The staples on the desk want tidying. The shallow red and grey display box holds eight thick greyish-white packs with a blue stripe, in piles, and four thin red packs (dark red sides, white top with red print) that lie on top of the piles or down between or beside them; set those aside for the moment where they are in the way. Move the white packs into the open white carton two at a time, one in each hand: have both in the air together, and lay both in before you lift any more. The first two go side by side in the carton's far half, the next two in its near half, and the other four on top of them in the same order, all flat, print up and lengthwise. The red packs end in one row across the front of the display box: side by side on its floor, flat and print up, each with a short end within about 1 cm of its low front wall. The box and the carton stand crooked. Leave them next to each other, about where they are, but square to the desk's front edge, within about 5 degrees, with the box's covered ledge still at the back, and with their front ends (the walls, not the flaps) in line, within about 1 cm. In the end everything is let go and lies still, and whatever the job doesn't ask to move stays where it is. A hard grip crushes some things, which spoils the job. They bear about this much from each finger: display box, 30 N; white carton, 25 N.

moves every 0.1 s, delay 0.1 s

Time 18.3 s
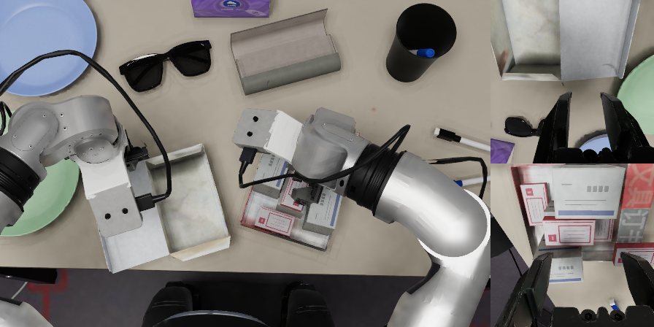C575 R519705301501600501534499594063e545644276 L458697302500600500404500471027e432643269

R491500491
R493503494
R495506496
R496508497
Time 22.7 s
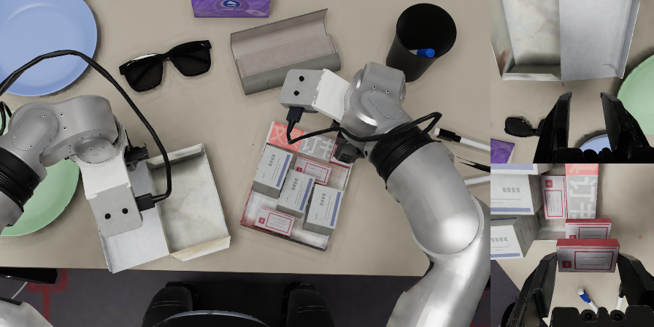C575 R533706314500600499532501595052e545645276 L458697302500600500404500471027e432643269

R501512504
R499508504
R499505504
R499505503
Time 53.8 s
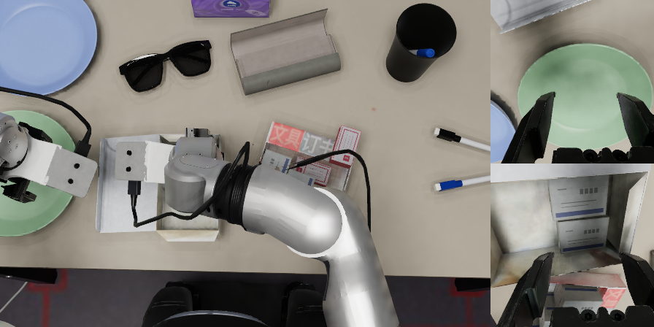C575 R484712307502597524503476597064e516651278 L429708303500600501468501405057e423647261

R516494491496502500500 L526500499
R527498490495504501500 L537500500
R533499486494505501500 L540499501
R536500483493505501500 L540498501
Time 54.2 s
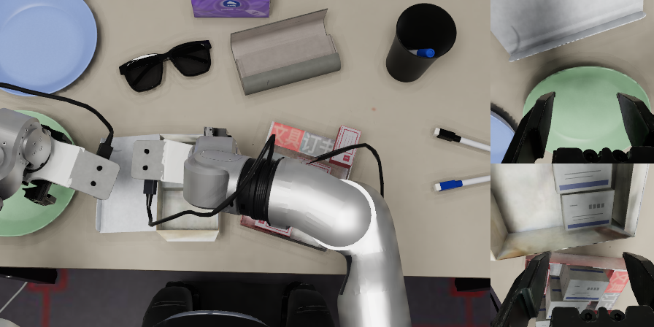C575 R492710305503598520508480598067e522649279 L437708302500600499468499405057e424647262

R521499487495502501500 L526498501
R520499487495501501500 L526498501
R525498487495503502500 L530497501
R535498486493505502500 L538497501
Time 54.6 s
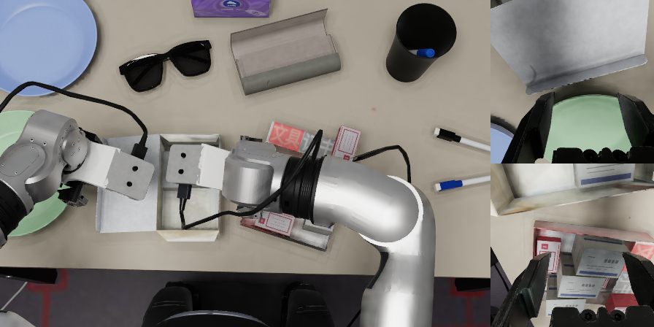C575 R502710301503599514513486598067e533649279 L447709301500600499469499405057e427646265

R522499488495502502500 L527497501
R519500489495501502500 L524497502
R520501488495502502500e519492493 L524496502
R524501490495503501500e521491492 L526496502
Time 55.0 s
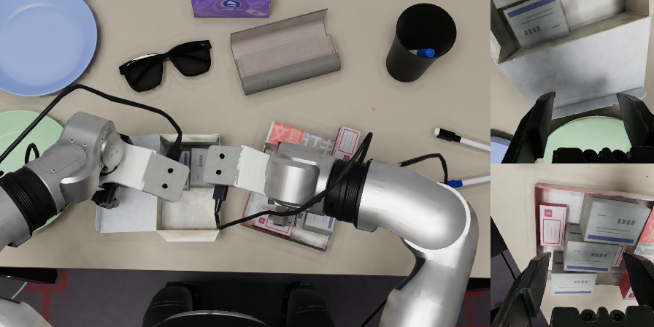C575 R513710297502600508519491598067e543647277 L457709300499600499469499405057e431645269

R518501489495502501500 L522496502
R514501491496501501500 L517497503
R509500494497500501500 L513497503
R507501495498500501500 L511496503501501500500
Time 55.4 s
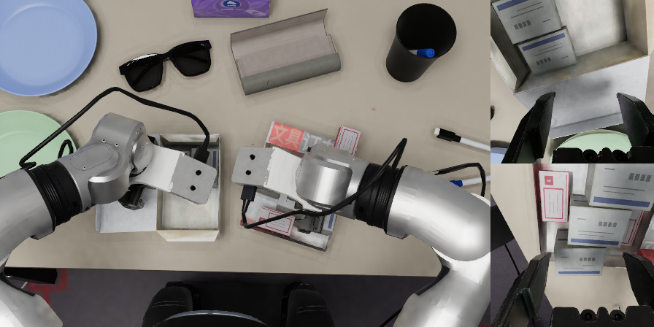C575 R520710294502600503524496597067e549645274 L465709300500600498468498405057e435645273

R506501496 L510496502
R507501496499500501500 L509496503
R506501497498500501500 L508496503
R506502497 L509496504
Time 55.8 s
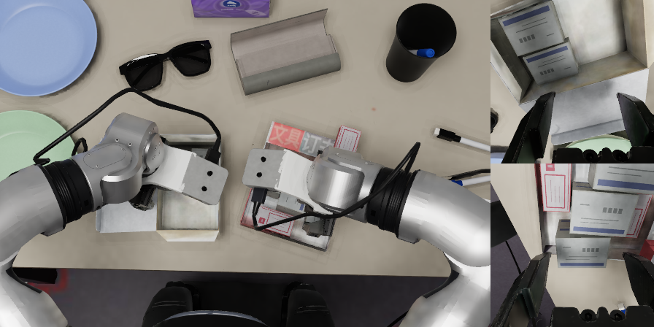C575 R523710293501600501525498597067e552645273 L468709300499600498468497405057e438645274

R506502497498501501500 L509496504
R504501497 L506496504
R501500498 L503496504
L502496504
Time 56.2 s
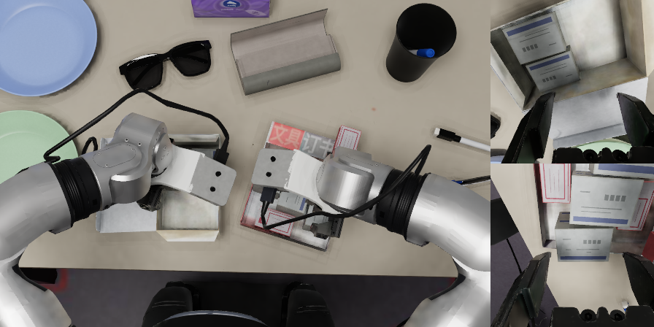C575 R525711292501600500526500596067e553645272 L470709299499600497468497405057e439645275

L502496504
L501497503e498503500
L500498502e498504500
hold
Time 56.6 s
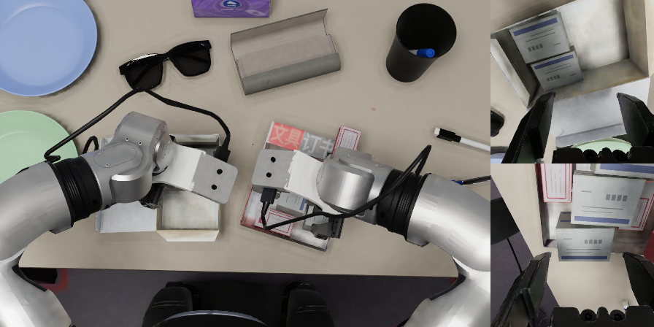C575 R525711292501600500526500597067e553645272 L471708300500600499468499405057e439645275

hold
hold
hold
hold
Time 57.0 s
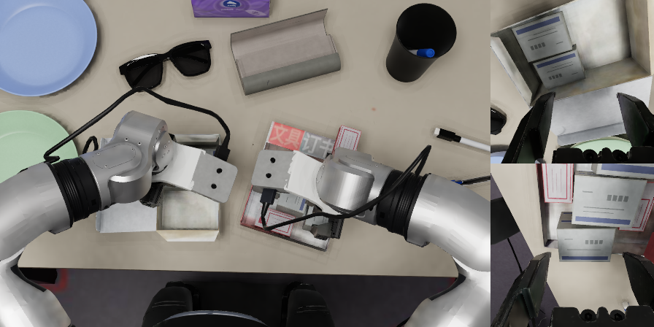C575 R525711292501600500526500597067e553645272 L470708301500600500468500405057e439646275

hold
hold
R500505500
R500509500
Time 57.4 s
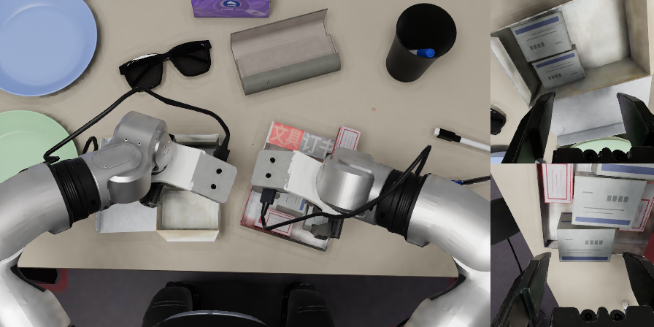C575 R525711292501600499526500597067e553645272 L470708301500600500468499405057e439646275

R499514500
R499516501
R500511502
R500505502
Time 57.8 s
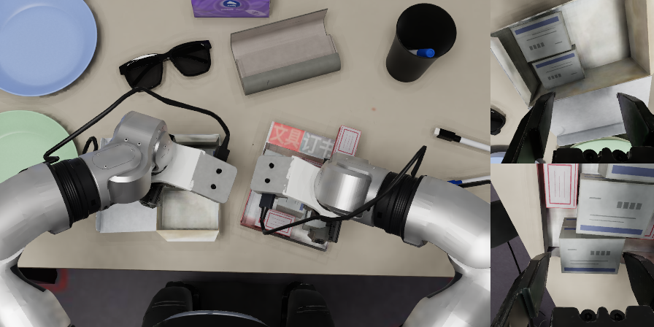C575 R525715291500600499525501597067e553648272 L470708300500600499468499405057e439646275

R500502501
hold
R501501500500500500471
R501501500500500500471
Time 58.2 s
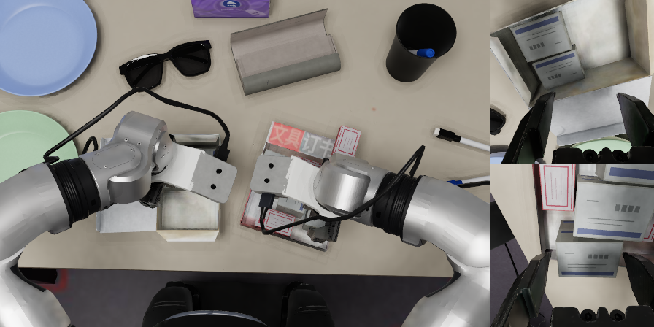C575 R525716292500600500525500597056e553648273 L470708300500600499468499405057e439646275

R501501500500500500483
R501501500500500499491
R501500500500500499491
R501500500500500499491
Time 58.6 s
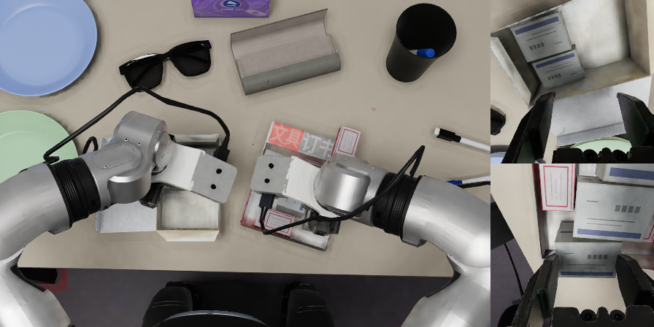C575 R525716292500600500525500597048e553648273 L470708300500600499468499405057e439646275

R501499500
R500498500
R500484500 L503500500
R500470500 L505500500
R508468498498498501490 L519501499500500500510
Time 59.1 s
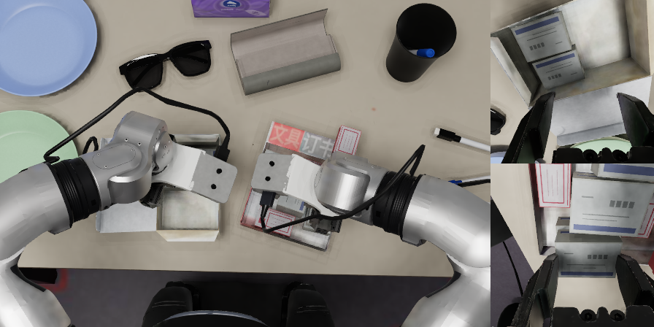C575 R525713292502600501526499597048e553647272 L471708300500600500468499405057e440646275

R517475497496497502490 L533501499500500500510
R517486499497496501490 L530500500500499499506
R524494499496494501490 L530499501
R530498499495493501490 L533499502
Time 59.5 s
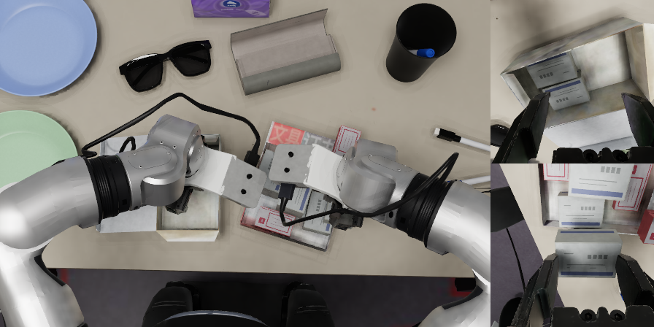C575 R530705292500600497524503597048e557640268 L480708300499600500466499406066e447647278

R540499500495493501490 L541499501
R540500501494492501490 L540499502
R541500501494492501490 L540498502
R541500501494492501490 L540497503
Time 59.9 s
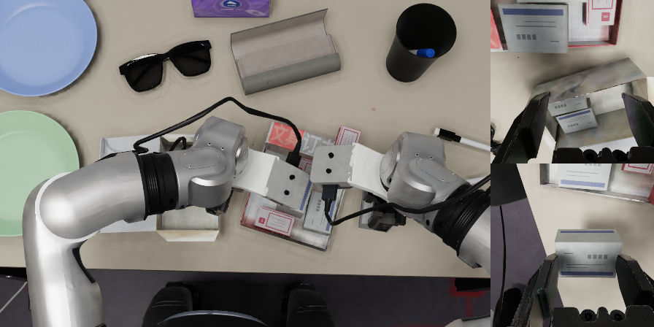C575 R543705291498599490517511598048e562639262 L493709299499600499466499406066e458649281

R539500500494492500490 L537497503
R535500500495493500490 L532498504
R529499500496494500490 L526498504
R524499500497496500490 L521498504
